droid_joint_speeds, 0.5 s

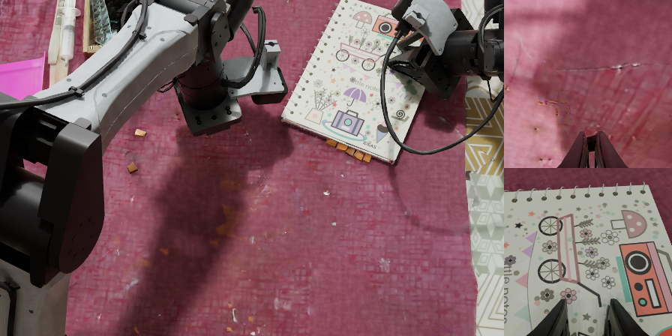R joints 5 124 79 -12 -38 -46, 487 -145 25, 38 64 -67, 87 -49 3, 29. L joints -24 126 101 -65 0 46, 385 111 33, 0 0 -100, -94 -34 0, 8. Camera 1 -2 840, 36 7 -93, 2 -100 -6

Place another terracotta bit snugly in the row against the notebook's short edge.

[0.00, 0.00, 0.01, -0.02, 0.00, 0.00, 0.70, -0.29, 0.08, 0.06, 0.03, 0.00, 0.35, 1.00]
